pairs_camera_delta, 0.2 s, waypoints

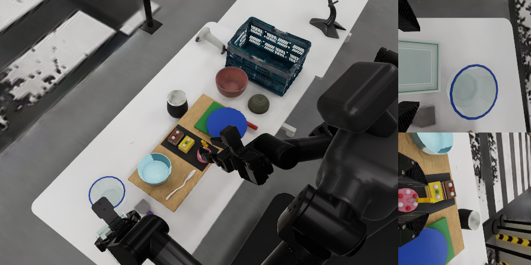R 31 47 1278, -54 -24 81, 75 -56 34, 40. L -277 315 1230, -37 11 92, 72 -60 36, 102. Camera 1332, 0 -51 -86

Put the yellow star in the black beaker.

R: position x=-12 y=-7 z=+20 rotation rx=+0.2 ry=+0.4 rz=+0.1 grip=-6 | L: rotation rx=+0.0 ry=+0.0 rz=+0.0
